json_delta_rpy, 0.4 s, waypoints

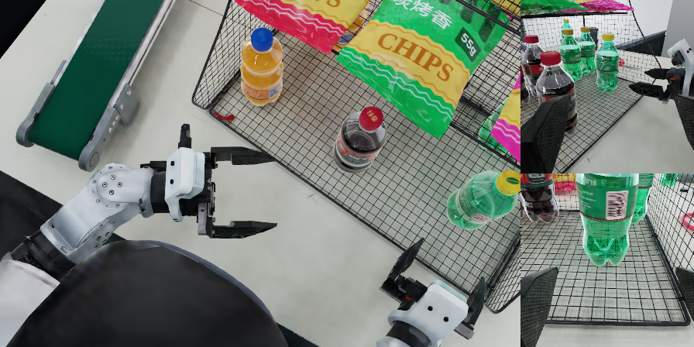R 280 -199 66, 98 -12 -17, -11 -99 2, 83. L 224 42 168, 50 -87 0, -87 -50 2, 74. Camera 78 -31 741, 27 15 -95, 49 -87 0

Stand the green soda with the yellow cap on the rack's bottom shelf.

{"right": {"position": {"x": -0.7, "y": 3.4, "z": 3.0}, "rotation": {"roll": 0.9, "pitch": -0.7, "yaw": 0.2}, "grip": 1.00}, "left": {"position": {"x": 0.1, "y": 0.0, "z": 0.0}}}
